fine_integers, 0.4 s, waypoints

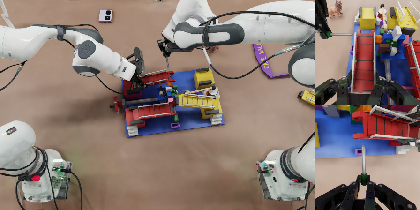R 517 -18 126, -3 26 -97, -14 95 26, 17. L 373 82 113, 9 -52 -85, -99 -16 -1, 52. Camera -94 15 1027, 35 1 -94, 1 -100 -1
51732,-1782,12618,2257,-30903,-4117,1674,37280,8189,11257,20773,-17656,6016,5202

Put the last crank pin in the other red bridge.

51064,-1117,12307,2306,-30987,-4093,42,36961,9876,11258,20684,-17734,5992,1186
